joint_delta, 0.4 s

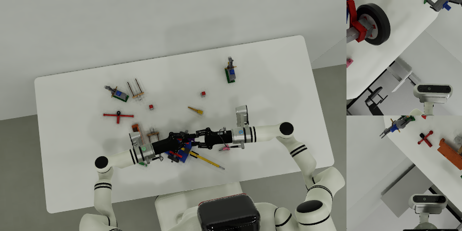R joints 14 102 -107 -75 122 66 30, 302 -10 217, 17 98 -14, -68 1 -73, 34. L joints -23 -103 109 52 -131 -76 -21, 316 14 206, 7 -99 -10, 68 -2 73, 13. Camera 222 81 1385, 16 -3 -99, -25 -97 -1

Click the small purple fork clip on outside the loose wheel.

R486476516505518531491501 L500500500500500500500487
